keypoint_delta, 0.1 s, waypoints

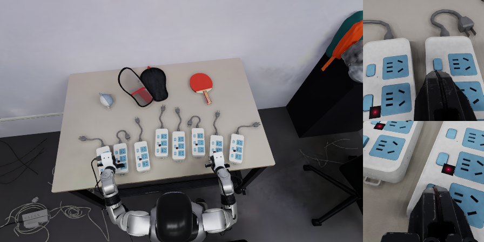R 163 1126 414, -18 56 81, 98 0 21, 0. L -362 1092 410, -14 52 84, 99 0 17, 0. Camera 1164, -1 87 49, 100 1 0

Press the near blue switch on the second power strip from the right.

R500487501500505497500505497 L501500500500499499500499499
